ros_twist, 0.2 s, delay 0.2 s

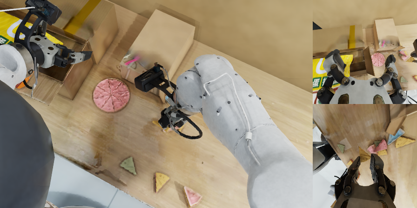R 435 -32 77, -16 25 -95, 91 -33 -24, 29. L 465 253 215, 82 -10 -56, -12 -99 0, 120. Camera 154 -152 965, 33 18 -93, 48 -88 0

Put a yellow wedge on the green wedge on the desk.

right_twist: {linear: {x: -0.042, y: 0.018, z: -0.013}, angular: {x: 0.07, y: -0.11, z: 0.61}}
right_gripper: {position: 0.022}
left_twist: {linear: {x: 0.000, y: 0.000, z: 0.000}, angular: {x: 0.00, y: 0.00, z: 0.00}}
left_gripper: {position: 0.120}
